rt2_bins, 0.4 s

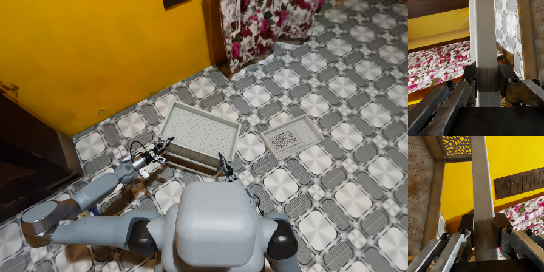R 383 -47 408, 89 45 11, -2 -19 98, 22. L 452 205 461, 69 -71 -13, 3 21 -98, 22. Camera 7 14 1444, 43 2 -90, 2 -100 -2

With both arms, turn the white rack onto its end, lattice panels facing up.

0 139 119 127 142 127 123 255 134 117 142 141 125 132 255
